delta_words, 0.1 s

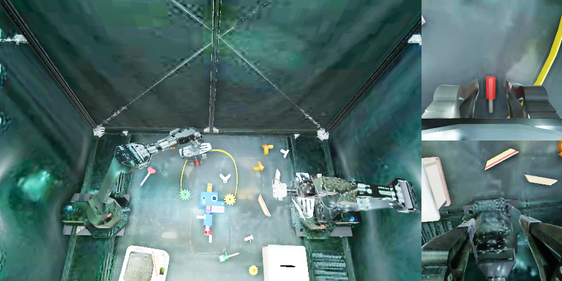R 333 959 229, -8 100 3, 6 -2 100, 50. L -45 1214 479, 4 96 -26, -97 -3 -25, 33. Camera 1231, 2 90 44, 100 -2 0

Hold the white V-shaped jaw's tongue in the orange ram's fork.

R left 32 away 18 tipaway 4 cw 9 tipleft 1 open 1 L up 43 near 4 tipaway 1 cw 2 tipright 1 open 1
